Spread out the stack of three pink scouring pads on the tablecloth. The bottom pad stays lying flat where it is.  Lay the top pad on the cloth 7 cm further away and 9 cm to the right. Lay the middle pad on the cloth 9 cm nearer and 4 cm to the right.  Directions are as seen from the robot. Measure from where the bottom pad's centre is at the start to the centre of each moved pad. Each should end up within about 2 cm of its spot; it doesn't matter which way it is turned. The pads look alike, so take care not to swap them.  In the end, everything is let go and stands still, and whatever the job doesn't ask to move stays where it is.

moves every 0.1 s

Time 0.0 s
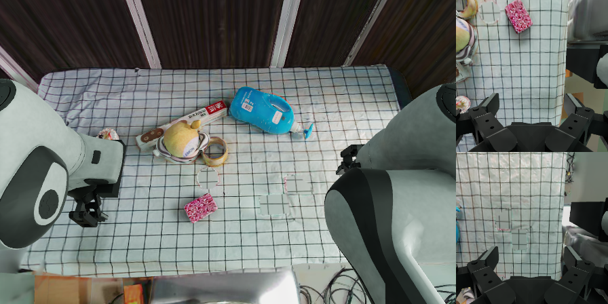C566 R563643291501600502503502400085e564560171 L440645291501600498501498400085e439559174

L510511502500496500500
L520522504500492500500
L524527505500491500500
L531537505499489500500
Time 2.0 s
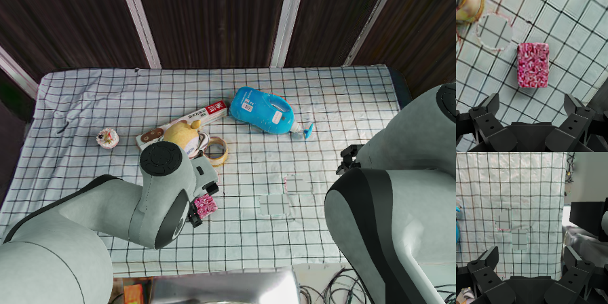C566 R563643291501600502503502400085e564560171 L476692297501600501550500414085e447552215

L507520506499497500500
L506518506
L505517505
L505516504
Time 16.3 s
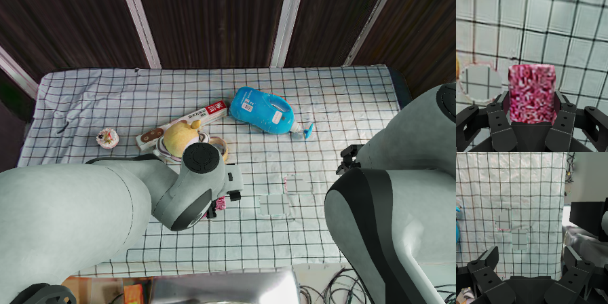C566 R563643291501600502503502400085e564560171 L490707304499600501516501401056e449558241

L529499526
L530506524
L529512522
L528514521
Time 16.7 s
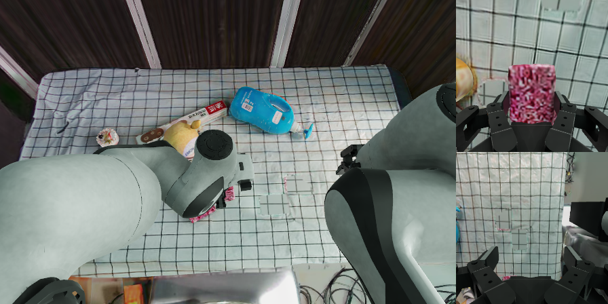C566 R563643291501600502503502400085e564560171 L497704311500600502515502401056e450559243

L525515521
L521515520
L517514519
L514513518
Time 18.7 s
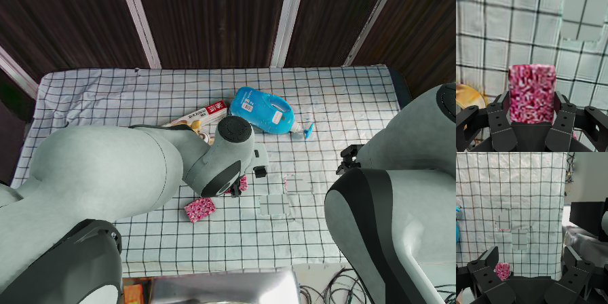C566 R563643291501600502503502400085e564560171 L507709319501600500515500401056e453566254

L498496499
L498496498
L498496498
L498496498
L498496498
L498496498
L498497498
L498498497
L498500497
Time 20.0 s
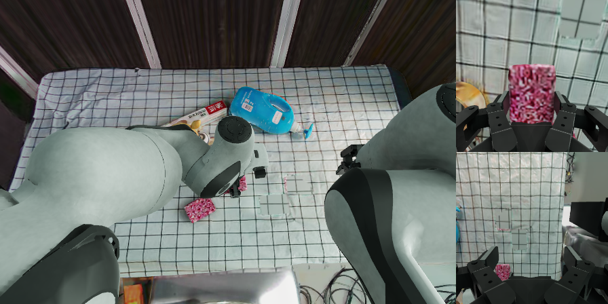C566 R563643291501600502503502400085e564560171 L506708319500600500515500401056e453565253

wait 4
L500509501
L499516501
L498518502
L499522502
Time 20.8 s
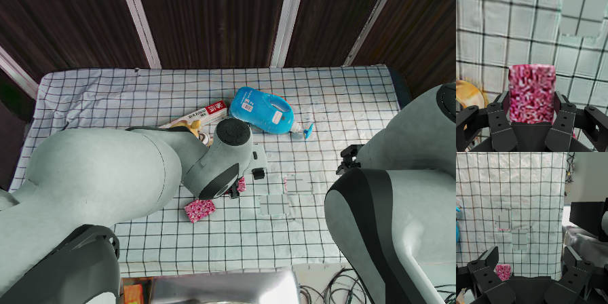C566 R563643291501600502503502400085e564560171 L505709318500600501516501401056e453565254

L501524503
L503523503
L504523503
L503522504
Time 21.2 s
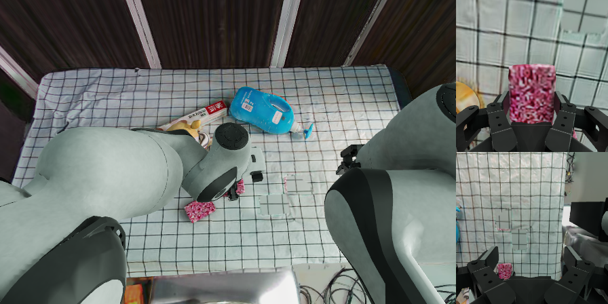C566 R563643291501600502503502400085e564560171 L505712318500600501516501401056e454567255

L503518505
L502517505
L502515505
L502514504
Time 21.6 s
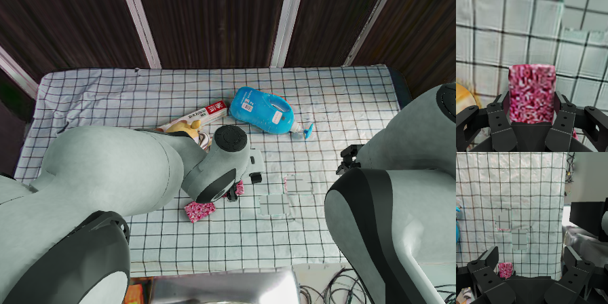C566 R563643291501600502503502400085e564560171 L504714318500600501516501401056e454568257

L501514504
L501513503
L501513503
L501512503
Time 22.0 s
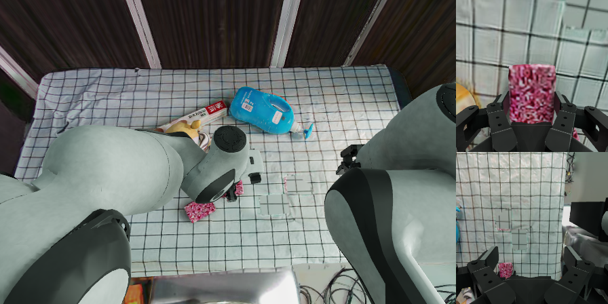C566 R563643291501600502503502400085e564560171 L504715318500600501516501401056e454568257

L502512503
L502511503
L503511503
L503510503
L503508503
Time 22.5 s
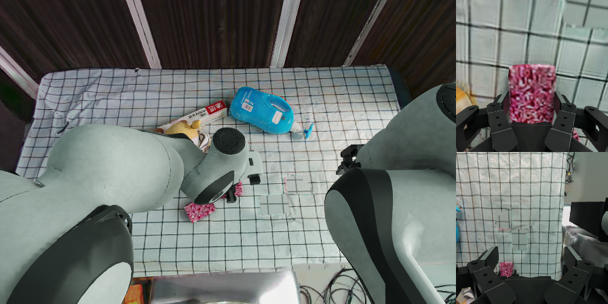C566 R563643291501600502503502400085e564560171 L504717317500600500515500401056e455569258

L503504504
L503501505
L502498504
L501498502
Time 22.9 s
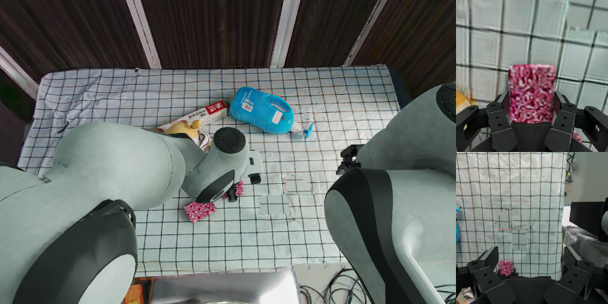C566 R563643291501600502503502400085e564560171 L504718318501600500515500401056e455570260

hold
L498499499
L498500499
L498500499
L498500499
L499499499
hold
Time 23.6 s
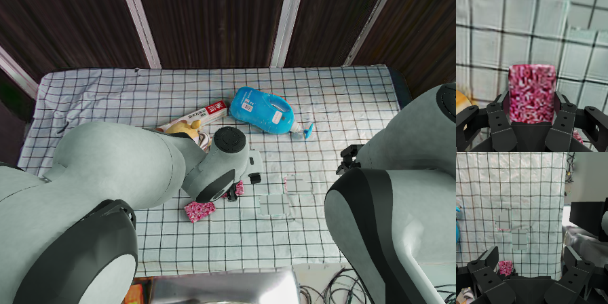C566 R563643291501600502503502400085e564560171 L504718319500600500516500401056e455570260

hold
hold
L500499500500500500518
L500499500500500500518
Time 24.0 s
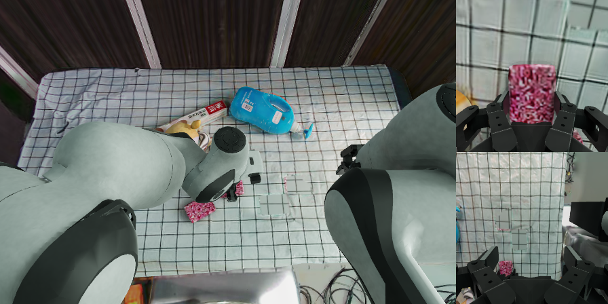C566 R563643291501600502503502400085e564560171 L504718319500600500516500401059e455570260

L500499500500500500518
L500499500500500500512
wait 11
L498483498500498500500
L496467496500496500500
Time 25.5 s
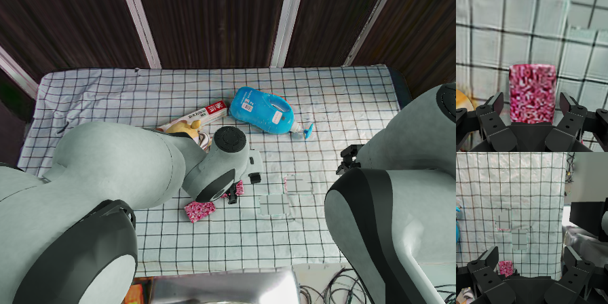C566 R563643291501600502503502400085e564560171 L504717319500600500516500401074e455569258

L486460488500491500505
L475458480500487499505
L466464473500485499500
L457477465500484500506
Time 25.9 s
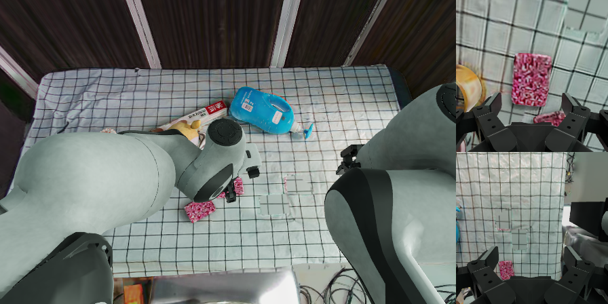C566 R563643291501600502503502400085e564560171 L500707316500600500526500404079e452563250

L456487463500485500506
L460494465500486499505
L467497470501488498500
L478498479502491498500
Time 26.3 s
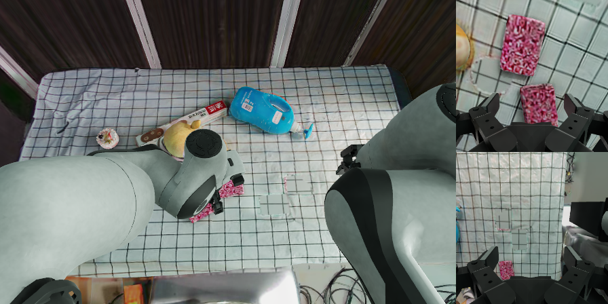C566 R563643291501600502503502400085e564560171 L490705308499600499538499407085e450558242

L482497484502492498500
L486497487502493498500
L486497488502493498500
L486497489502494498500
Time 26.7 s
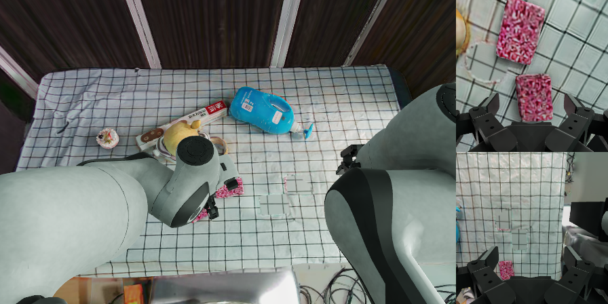C566 R563643291501600502503502400085e564560171 L486705305499600499542499409085e449557239

L487497489502494498500
L487497490502495498500
L487496491502495498500
L487496491502495498500
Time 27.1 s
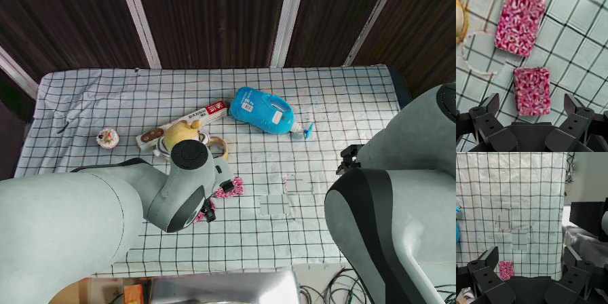C566 R563643291501600502503502400085e564560171 L484705302499600498546499411085e449556237

L490496493502496499500
L492497495503497499500
L494497496503498499500
L495497497502498498500
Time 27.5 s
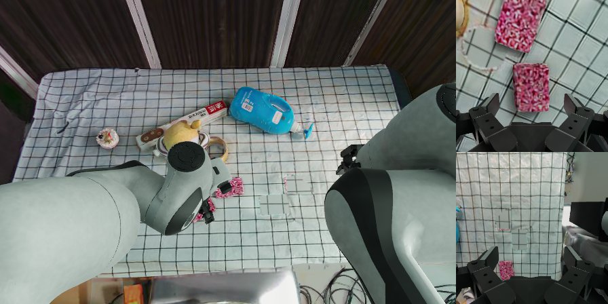C566 R563643291501600502503502400085e564560171 L483705302499600498547499412085e448556236

L495497497502498499500
L495497497502498499500
L496498497
L497498498
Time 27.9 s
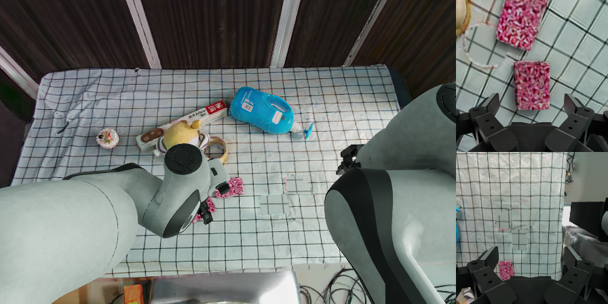C566 R563643291501600502503502400085e564560171 L482705301500600500548500412085e448556235

L499498498
hold
hold
L502501501
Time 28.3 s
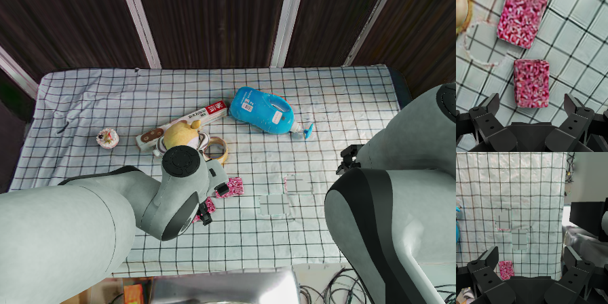C566 R563643291501600502503502400085e564560171 L481704301500600501549501413085e448555233

L501502501
L500502501
L500502501
L501502501
L501502501
L501502501
L502510502
L502518503
L502519503
L502523503
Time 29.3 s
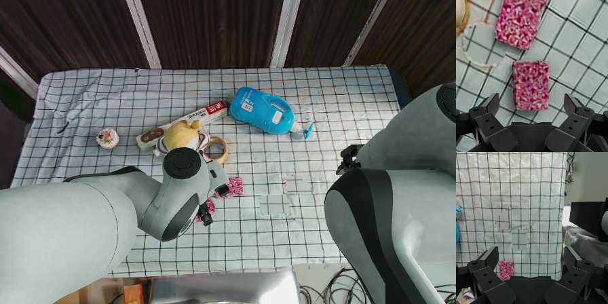C566 R563643291501600502503502400085e564560171 L482706300500600501549501413085e448556235

L501523504
L500519505
L501518505
L502516506
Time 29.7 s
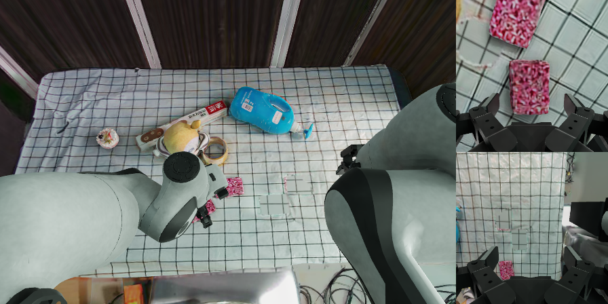C566 R563643291501600502503502400085e564560171 L481710300500600500549500413085e448557240

L502513506
L503513506
L503512505
L503512505
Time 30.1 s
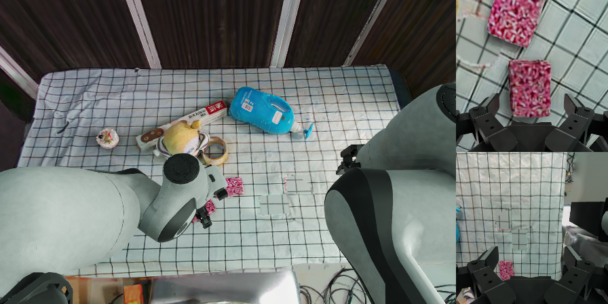C566 R563643291501600502503502400085e564560171 L481712300501600500549500413085e448558242

L503512505
L503511505
L503510505
L503510505
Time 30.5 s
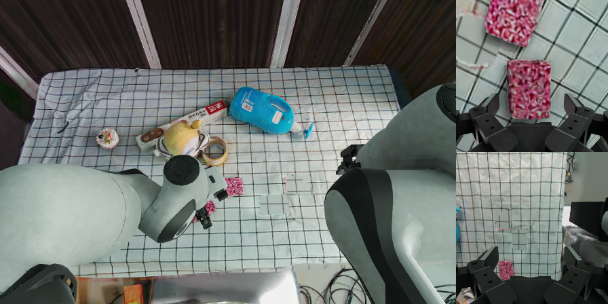C566 R563643291501600502503502400085e564560171 L481714300501600500549500413085e448559243

L503509505
L503508506
L503507506
L503507506
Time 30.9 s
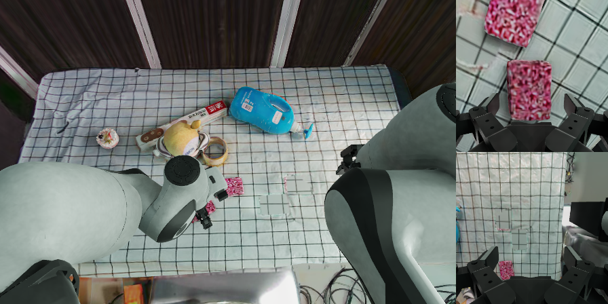C566 R563643291501600502503502400085e564560171 L481714300500600500549500413085e448559244

L503506505
L502505503
L501503502
hold
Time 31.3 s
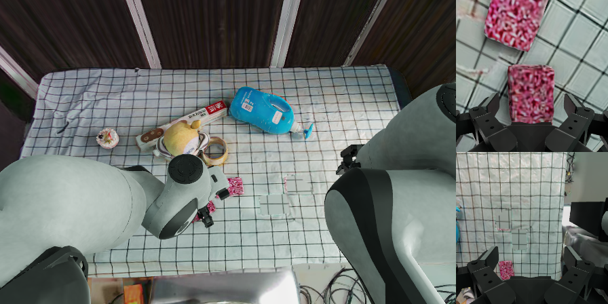C566 R563643291501600502503502400085e564560171 L482716301500600500549500413085e449561247

hold
L499498499
L499498499
L499498499
L499498499
L499498499
L499498499
L499498499
L499498499
L499497499501500500494
L499496499501500500494
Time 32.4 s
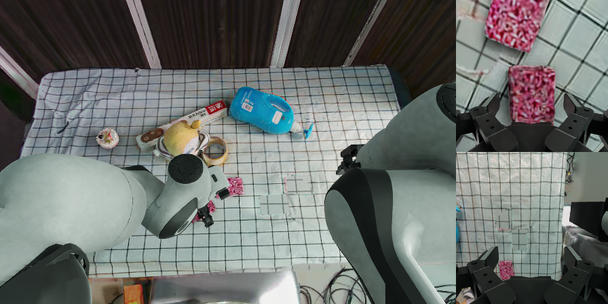C566 R563643291501600502503502400085e564560171 L482716301500600500549500413084e449561247

L499496498500500500495
L499496498
L498496498
L498496498
L498496498
L498497498
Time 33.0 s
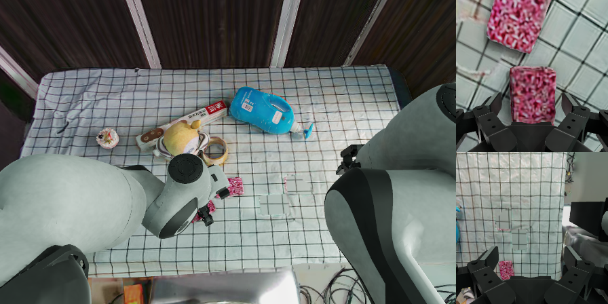C566 R563643291501600502503502400085e564560171 L482716302500600501549500413079e449561247

L498498497
L498499496
L499499497
L500500498
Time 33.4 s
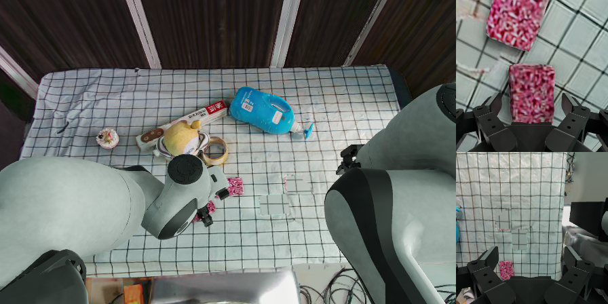C566 R563643291501600502503502400085e564560171 L482715301500600500549500413079e449560246

hold
hold
hold
hold
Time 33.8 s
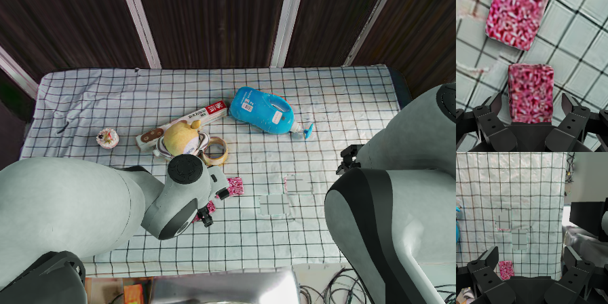C566 R563643291501600502503502400085e564560171 L482715301500600500549500413079e449560246

hold
hold
L500502500500500500495
L500502500500500500495
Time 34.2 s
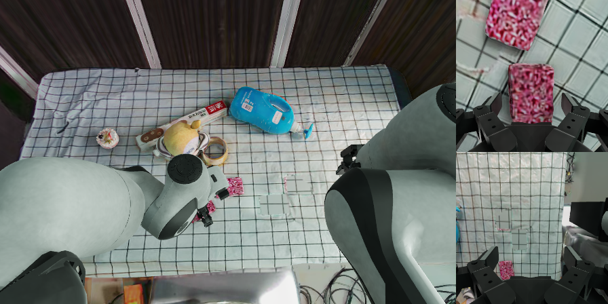C566 R563643291501600502503502400085e564560171 L482715301500600500549500413076e449560246

L500502500500500500460
L500502500500500500460
L500502500500500500460
L500502500500500500460
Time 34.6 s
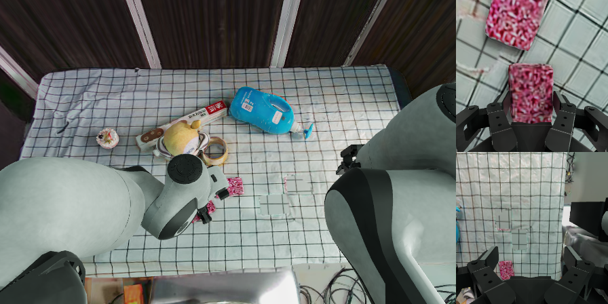C566 R563643291501600502503502400085e564560171 L482715301500600500549500413056e449560246

L500502500500500500460
L500502500500500500460
L500502500
L500502501
L500502501
L500502501
L500502501
L501502501
L501502501
L501502500
L502501501
L502501501
L502501501
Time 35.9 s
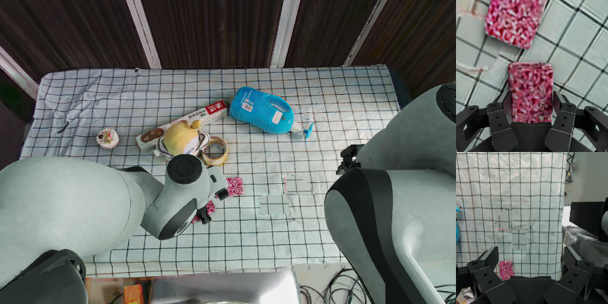C566 R563643291501600502503502400085e564560171 L481716301500600500549500413056e449560246

L502500501
hold
hold
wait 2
L500500501500499500516
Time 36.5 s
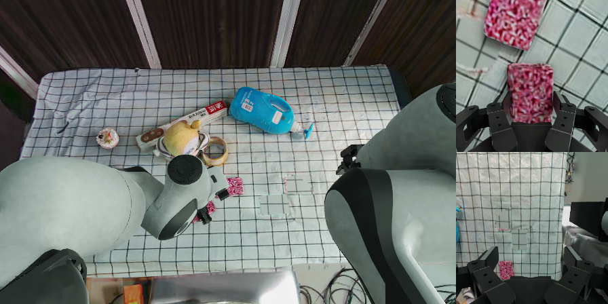C566 R563643291501600502503502400085e564560171 L482716301500600500548500413056e449560246

L500500501500499500516
L500500501500499500516
L500500501500499500510
hold
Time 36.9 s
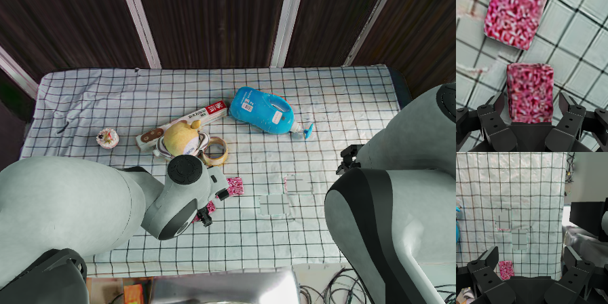C566 R563643291501600502503502400085e564560171 L482716301500600500549500413072e449560246

hold
hold
hold
hold
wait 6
